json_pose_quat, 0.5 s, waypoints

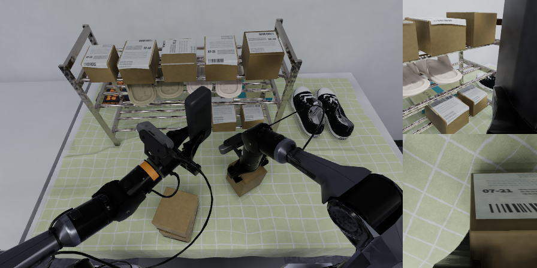R 307 -118 79, 0 -1 -100, 51 -86 1, 77. L 293 33 336, 73 -68 0, -68 -73 1, 24. Camera -5 7 749, 58 3 -82, 0 -100 -3
{"right": {"position": [0.307, -0.118, 0.079], "rotation": [0.003, 0.964, 0.265, -0.001], "gripper": 0.077}, "left": {"position": [0.293, 0.033, 0.336], "rotation": [0.260, 0.661, -0.256, 0.656], "gripper": 0.024}}

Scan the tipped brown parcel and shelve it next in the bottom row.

{"right": {"position": [0.329, -0.109, 0.103], "rotation": [-0.063, 0.937, 0.249, 0.236], "gripper": 0.060}, "left": {"rotation": [0.260, 0.660, -0.256, 0.657], "gripper": 0.000}}
